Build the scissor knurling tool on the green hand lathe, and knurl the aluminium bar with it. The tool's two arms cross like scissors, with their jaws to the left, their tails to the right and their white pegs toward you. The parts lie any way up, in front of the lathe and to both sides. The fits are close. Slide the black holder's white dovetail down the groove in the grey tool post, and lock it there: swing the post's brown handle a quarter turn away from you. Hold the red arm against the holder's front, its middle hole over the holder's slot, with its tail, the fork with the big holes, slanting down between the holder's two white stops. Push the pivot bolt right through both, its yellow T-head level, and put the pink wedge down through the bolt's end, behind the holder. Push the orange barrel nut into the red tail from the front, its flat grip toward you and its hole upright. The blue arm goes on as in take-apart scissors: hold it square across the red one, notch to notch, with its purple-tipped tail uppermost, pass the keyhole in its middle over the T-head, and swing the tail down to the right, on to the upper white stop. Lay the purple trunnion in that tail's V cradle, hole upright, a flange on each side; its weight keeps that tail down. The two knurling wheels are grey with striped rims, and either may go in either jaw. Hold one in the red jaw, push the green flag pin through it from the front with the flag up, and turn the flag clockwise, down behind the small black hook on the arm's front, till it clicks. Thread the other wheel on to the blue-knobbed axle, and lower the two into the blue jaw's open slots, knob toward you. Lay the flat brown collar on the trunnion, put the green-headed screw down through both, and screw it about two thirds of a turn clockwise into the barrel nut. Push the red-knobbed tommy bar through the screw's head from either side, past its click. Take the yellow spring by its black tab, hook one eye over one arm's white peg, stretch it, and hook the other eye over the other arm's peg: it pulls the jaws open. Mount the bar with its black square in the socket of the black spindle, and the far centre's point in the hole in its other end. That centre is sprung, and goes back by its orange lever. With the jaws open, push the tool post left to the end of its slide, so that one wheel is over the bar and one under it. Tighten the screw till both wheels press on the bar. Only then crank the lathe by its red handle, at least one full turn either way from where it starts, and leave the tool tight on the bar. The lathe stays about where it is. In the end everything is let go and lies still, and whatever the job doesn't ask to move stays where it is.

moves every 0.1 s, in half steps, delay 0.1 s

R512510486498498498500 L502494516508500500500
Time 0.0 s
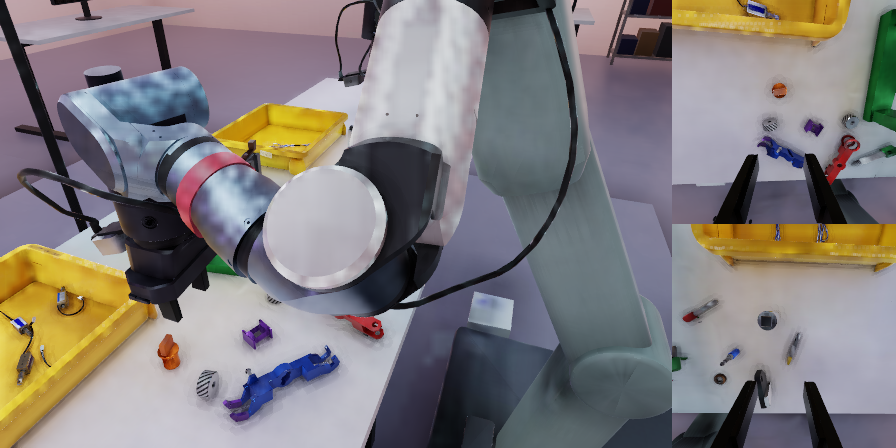C532 R525597529492600506536497593045e588553503 L450597358500600505535495594045e500544316

R521520472498496496500 L507488530514500500500
R539536453496492494493e552480491 L509480550522498502500e502486486
R549544441494490494493e564472491 L511476564530496501500e504480482
R561546439494490490491 L515474564532500499500
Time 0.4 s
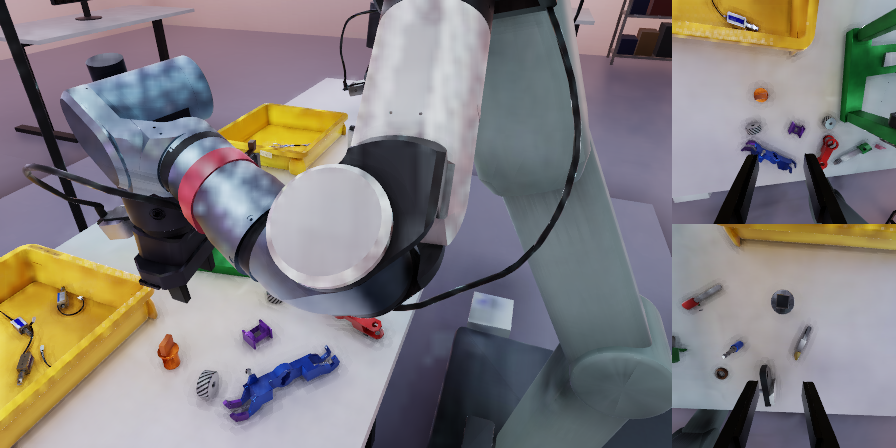C532 R530602522494600504532498595041e594551501 L451593366500598519533482593045e501544315

R555544437496490490495 L515472568534498499500
R541536449496492492495e538476495 L515470572534498501500
R531526461496494496500e530470509 L515470574534498501500e516508502
R520512484 L513472570534498499500e514510504
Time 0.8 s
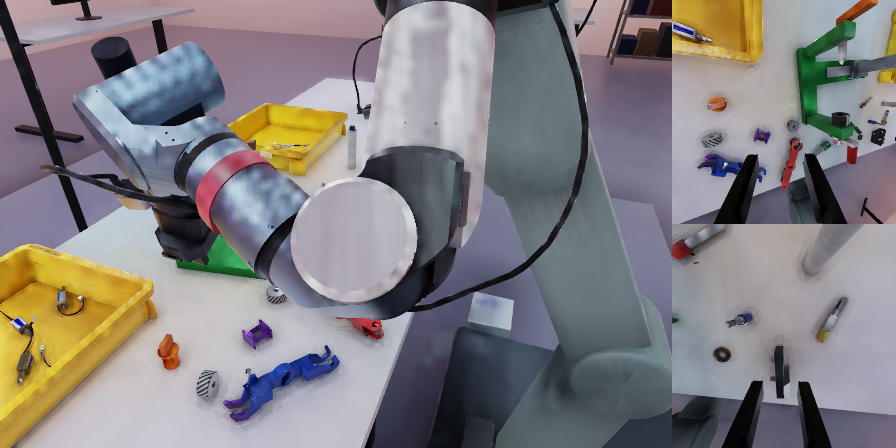C532 R540610511499600500527500596032e603548498 L454587381499590543533460586045e504546316

R508504494 L515474562530498499500
L511478550524498500500
Re500482524 L509484538518498500500
Re500482524 L502492520508498500500
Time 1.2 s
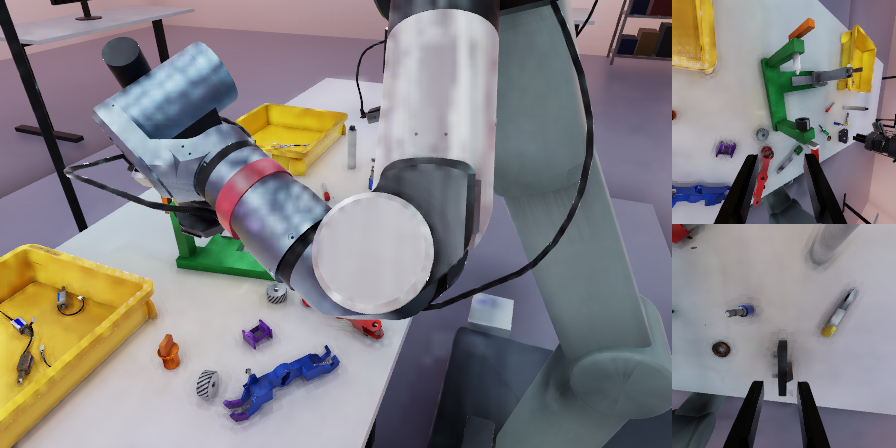C532 R541611509500600500526500597032e605546499 L457582393498580560531444577045e507549317

R504500500 L502498506
hold
hold
hold
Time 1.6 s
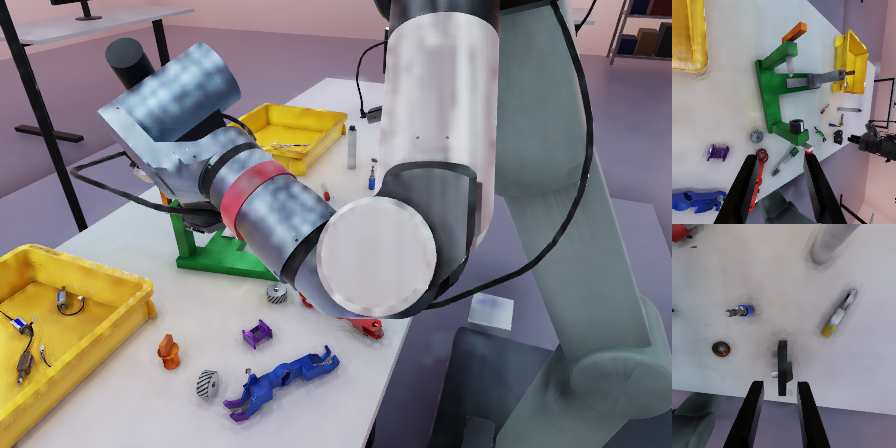C532 R541611509500600500525500597032e605544501 L457582394498579561531442575045e507550318

hold
hold
hold
hold
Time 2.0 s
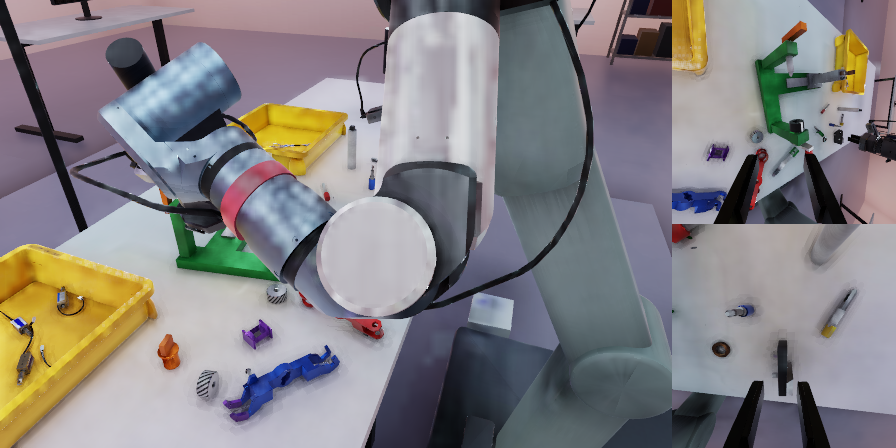C532 R541611509500600500525500597032e605544501 L457582394498579561531442576045e507550318

R502520500
R502540500
R504548498500498500494
R502548498500498500494
R500538498
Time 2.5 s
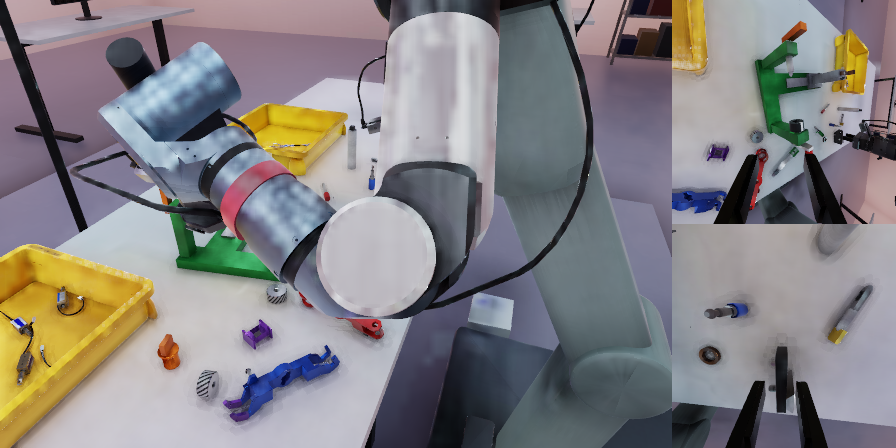C532 R542619509500600500524500597028e605545499 L457582395498579561531442576045e507550318

R496530500
R496516500
R496504500
R496500500500500500474
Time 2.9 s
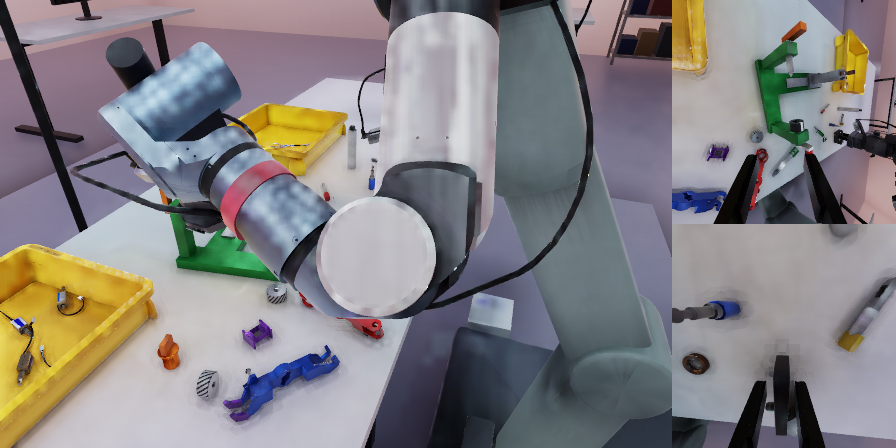C532 R542624509500600500525500597026e604547498 L457582395498579561531442576045e507550318

R496500500500500500474
R498500500500500500487
R498500502500500502486
R498500500500500502486
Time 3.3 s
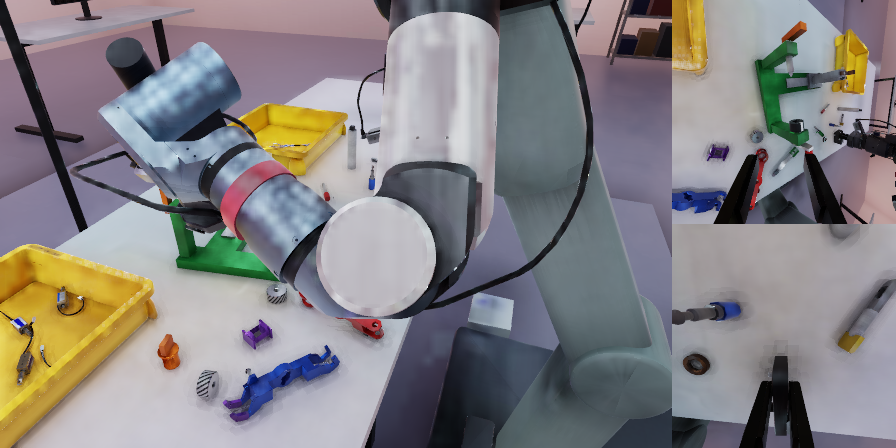C532 R542624509500600500524500597014e604547498 L457582395498579561531442576045e507550318

hold
hold
R502484500
R502466500
R500460504
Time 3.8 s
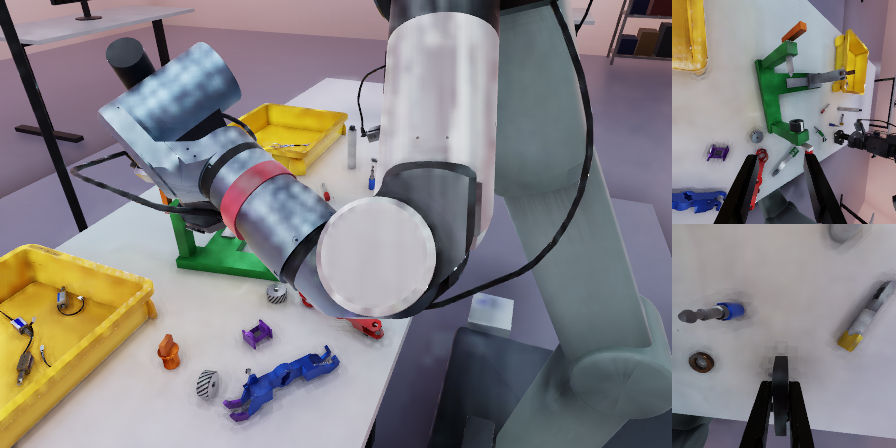C532 R542622509500600500525500597014e605546498 L457582395498579561531442576045e507550318

R500462504
R500478504
R500494504
hold
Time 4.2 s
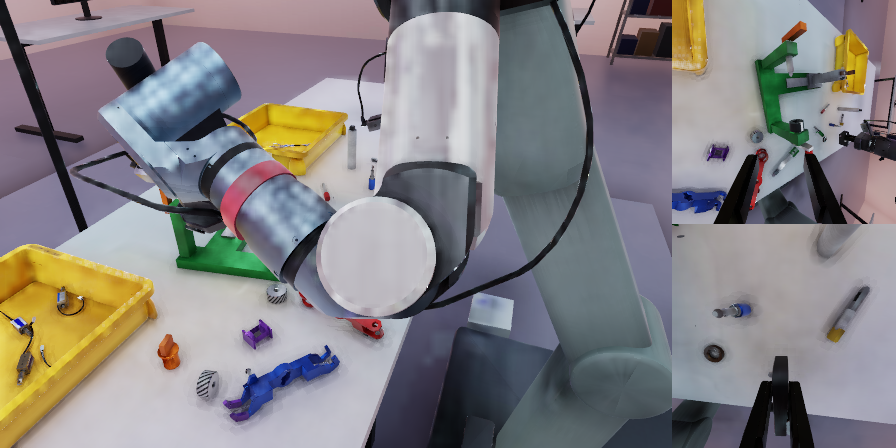C532 R542616509499600500525500597014e605544500 L457582395498579561531442576045e507550318

hold
R486490494500492500490
R472480487500484500490
R448468479500474500490
R437460473500466500490
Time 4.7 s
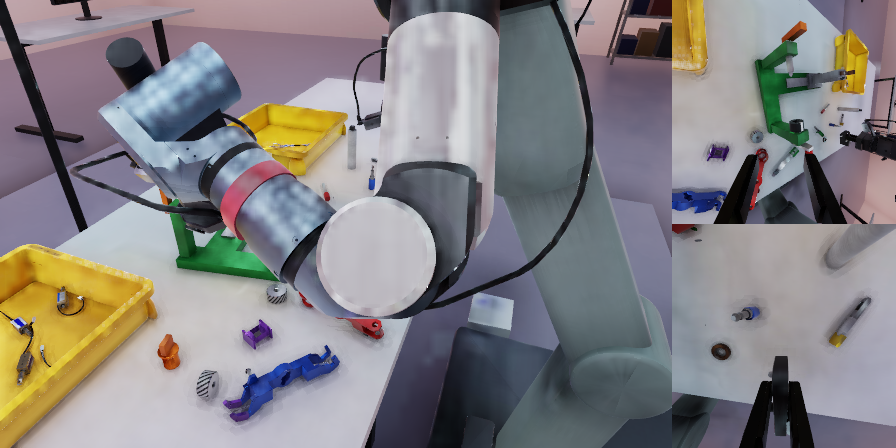C532 R539613507501600500517500599014e602545503 L457582395498579561531442576045e507550318

R427454471500462504490e431492561
R427456469500462502490e421484567
R425458471502462502490
R421460469500462502490
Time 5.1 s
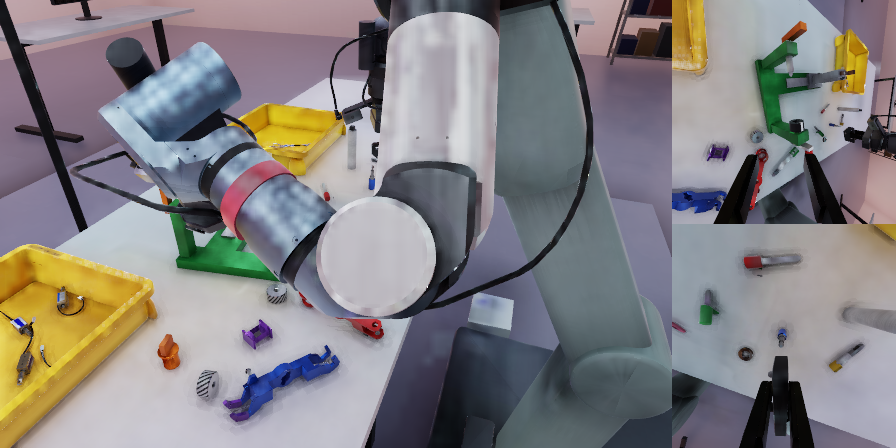C532 R525605501501600499490501600014e587544513 L457582395498579561531442576045e507550318

R421464467500462502490e401486538
R419468465500462504490e399478536
R421472469502460502490
R419476465502462502490
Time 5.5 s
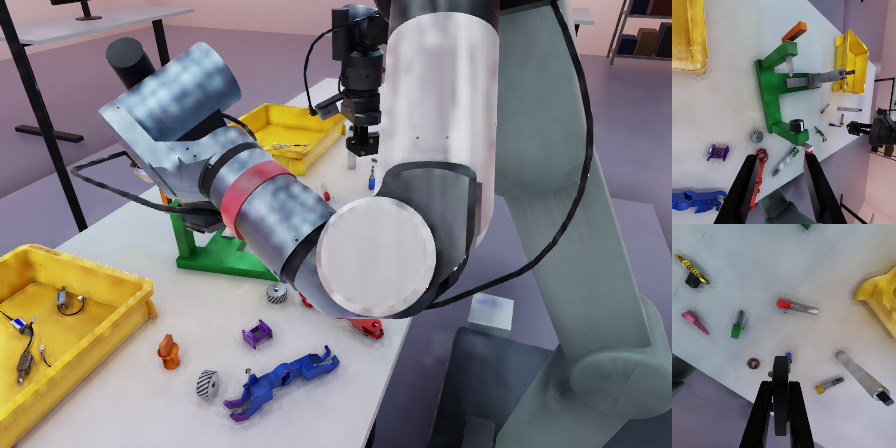C532 R510598494501600499463501593014e568542520 L457582395498579561531442576045e507550318

R417476460500464502490e398482504
R419478459498462502490e400470504
R417476468502462502490
R419478461500464502490
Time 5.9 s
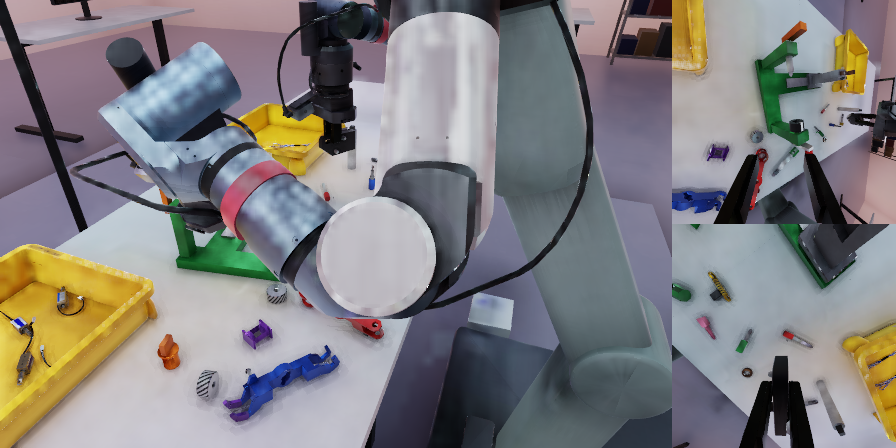C532 R494594486501600499439501579014e548539519 L457582395498579561531442576045e507550318

R417476458498462502490
R419476461500462502490e412456482
R419476459500464502490e414446480
R419476467502464502490
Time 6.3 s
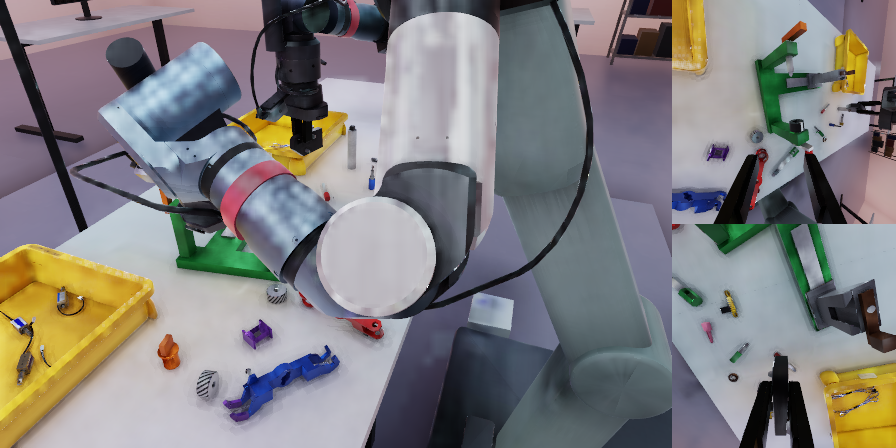C532 R477590477501600498419502559014e530535514 L457582395498579561531442576045e507550318

R419478461500462502490
R421476459500462502490
R425476459500466502490e433450453
R427478461500468502490e437446451
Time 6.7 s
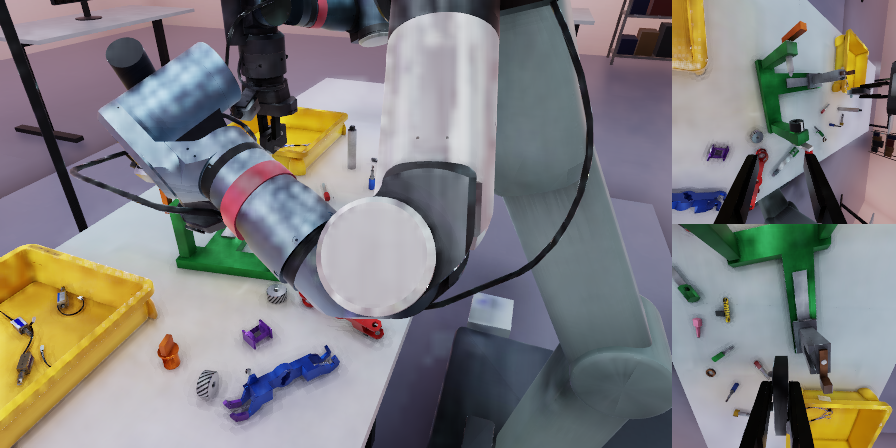C532 R462586470501600498406502534014e516528505 L457582395498579561531442576045e507550318

R450498479502480502490
R474520486502490500490
R492518496
R496502496
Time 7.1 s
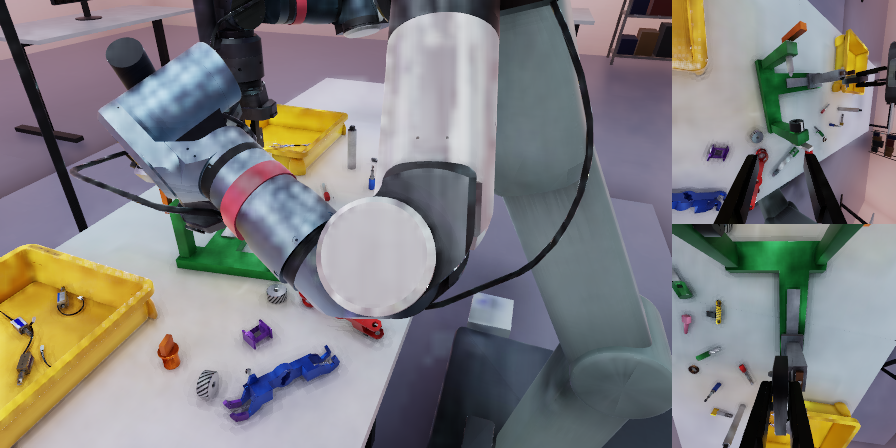C532 R453587466501600499402502521014e509523499 L457582395498579561531442576045e507550318

R496498500
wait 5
R500510500498500502490
R500522500498500504490
R504520504
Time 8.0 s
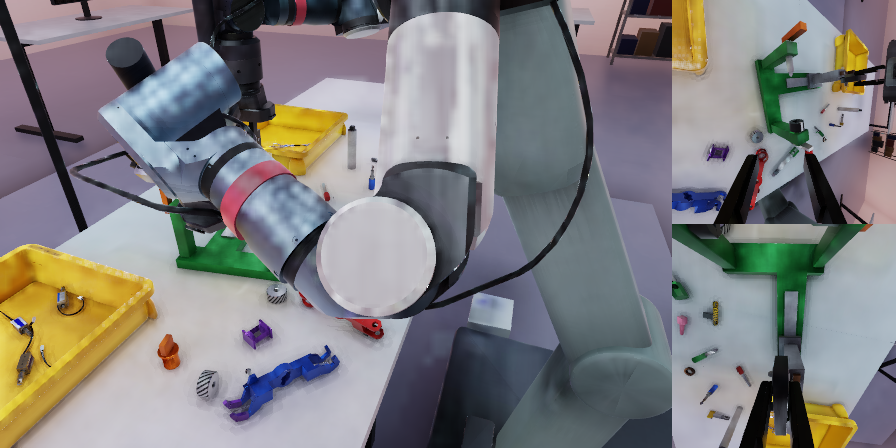C532 R452588465499600499402500520014e508523498 L457582395498579561531442576045e507550318

R506508502
hold
hold
R502502502
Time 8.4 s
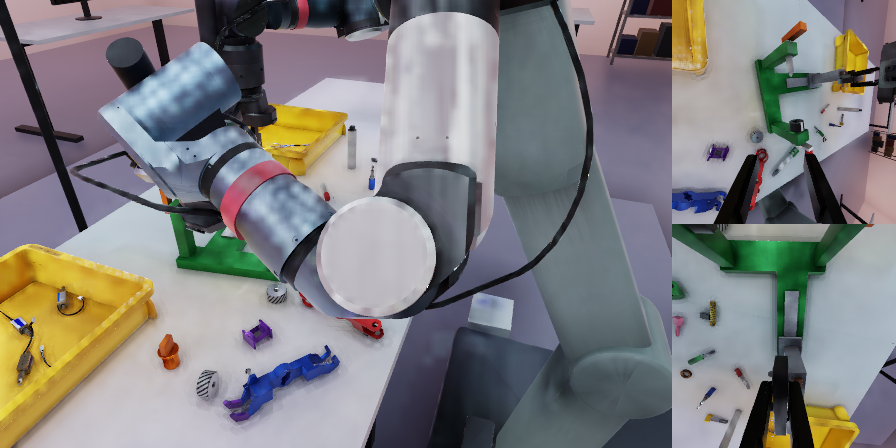C532 R453590465499600498402499520014e509524499 L457582395498579561531442576045e507550318

R502502502
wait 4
R502502502
R502504502
R502504502502500500490
R502502500
hold
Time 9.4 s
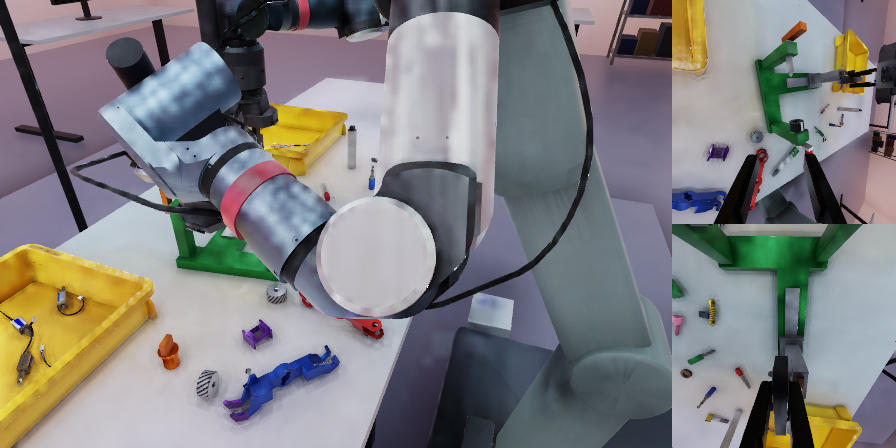C532 R453591466499600499402500521014e510525499 L457582395498579561531442576045e507550318

R502504500
R502506500e496490500
R500506500e494488500
R498502502
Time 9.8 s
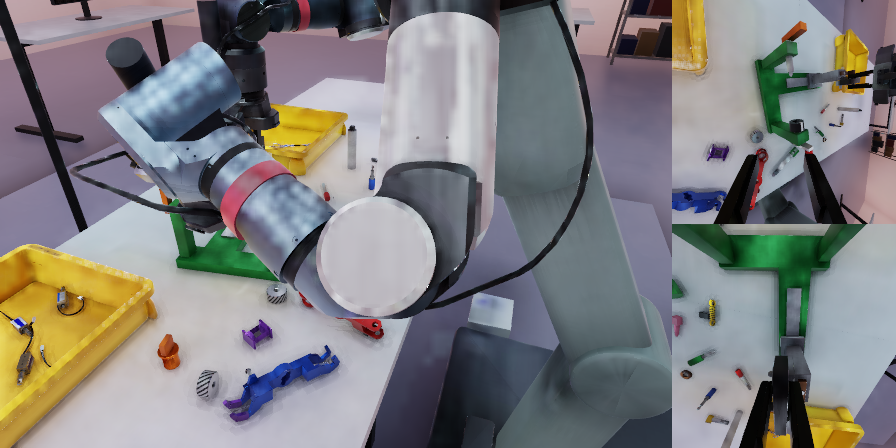C532 R454592466500600499402500521014e510524499 L457582395498579561531442576045e507550318

R498502500
R498504500
R500504500
R500504500
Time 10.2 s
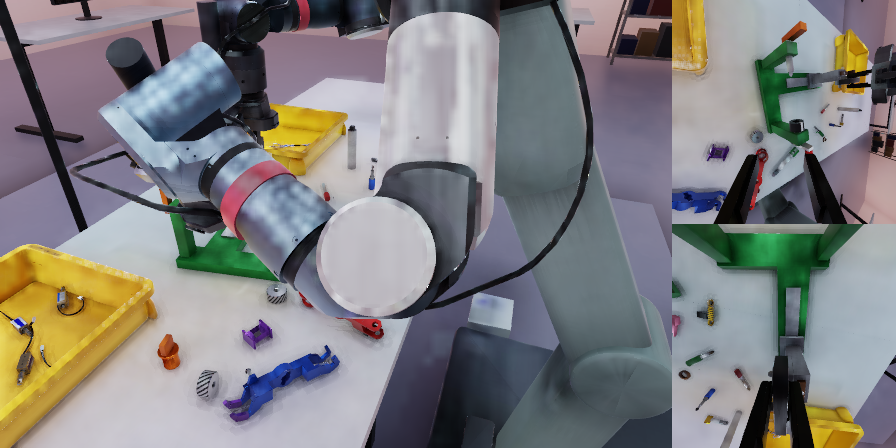C532 R453592466499600499402499521014e509524499 L457582395498579561531442576045e507550318

R500506500
R500508498
R500508500
R500506500
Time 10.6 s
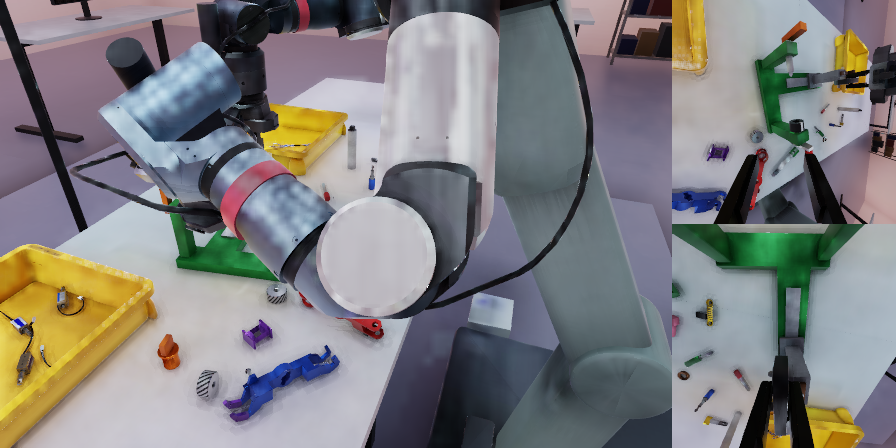C532 R453593466499600499402499521014e509524499 L457582395498579561531442576045e507550318

R500506500
R500508500
R500508500
R500506500
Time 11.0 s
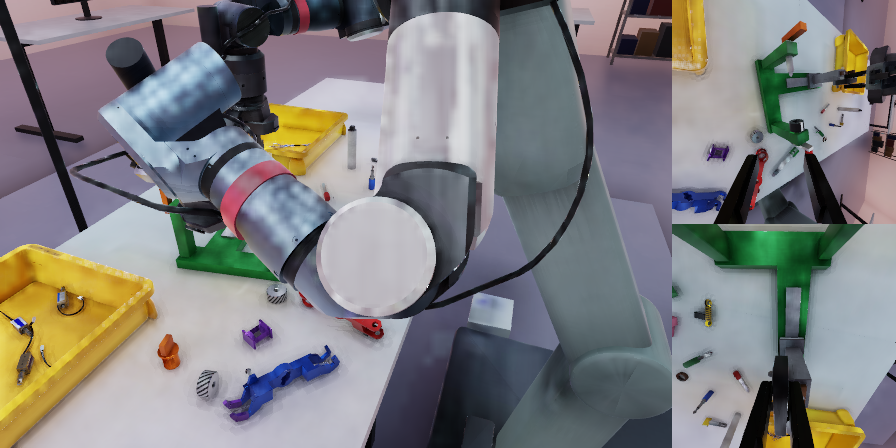C532 R453594466499600499402500521014e509525499 L457582395498579561531442576045e507550318

R500506500
R500506500
R500506500
R500506500
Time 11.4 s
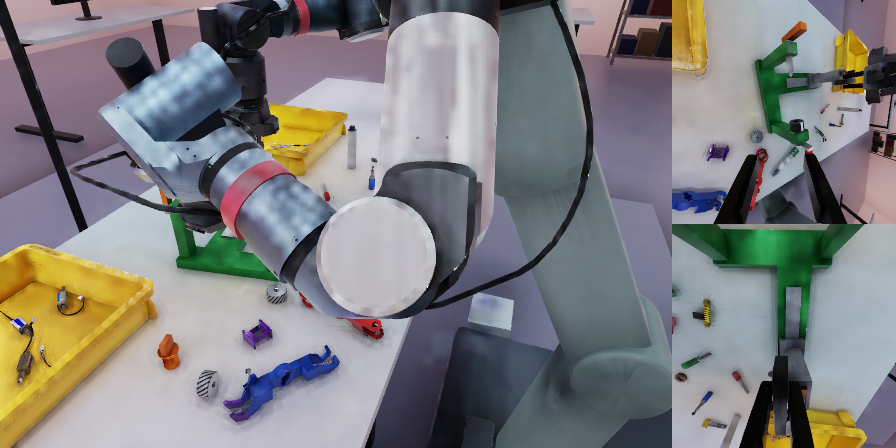C532 R453595466499600499402500521014e509525499 L457582395498579561531442576045e507550318

R500506500
R500508500
R500508500
R500506500
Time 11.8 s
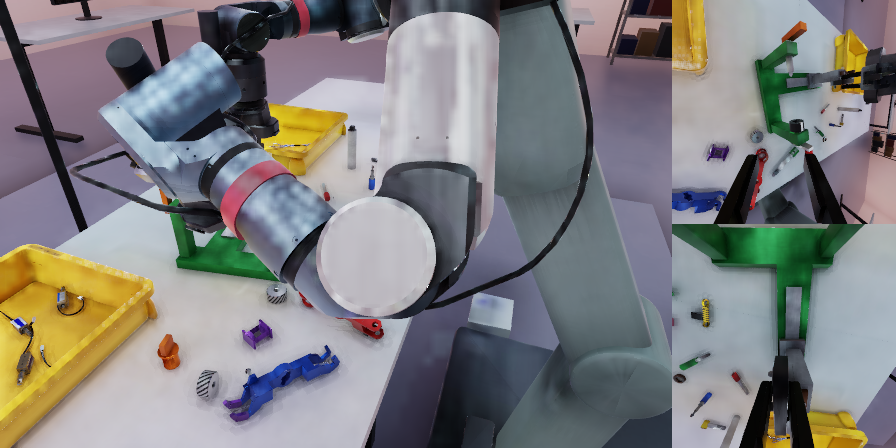C532 R453596466499600499402500521014e509525498 L457582395498579561531442576045e507550318

R500506500
R500506500
R500506500
R500506502
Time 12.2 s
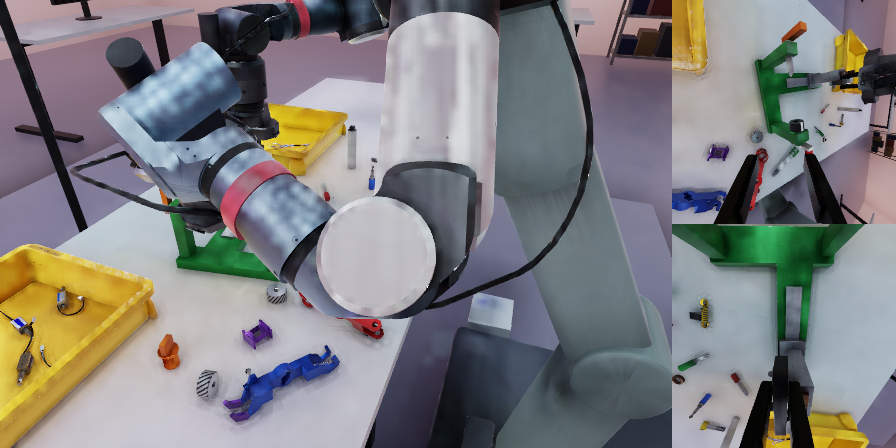C532 R453597466499600499402500521014e509526498 L457582395498579561531442576045e507550318

R500506502
R500506500
R500508500
R500508502
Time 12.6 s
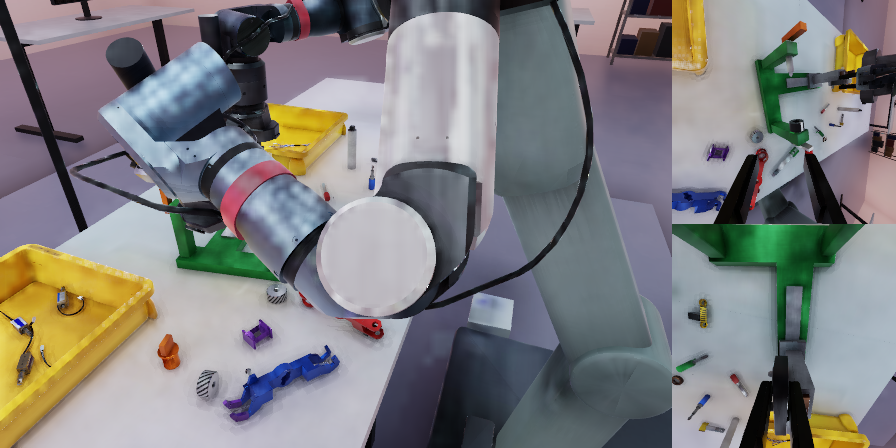C532 R453598466499600499402500521014e510526498 L457582395498579561531442576045e507550318

R500506502
R500506500
R500508500
R500508502
